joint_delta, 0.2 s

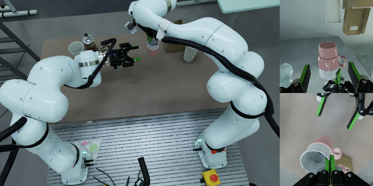R joints 16 12 18 -83 -3 87 -83, 503 -94 280, -10 -5 -99, 86 49 -11, 4. L joints -45 8 21 -132 -113 107 -36, 473 -32 204, 7 -100 0, 100 7 0, 76. Camera -171 10 1131, 40 -2 -92, -10 -99 -2

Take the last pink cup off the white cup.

R500500500500500500500496 L495510492511486508501499
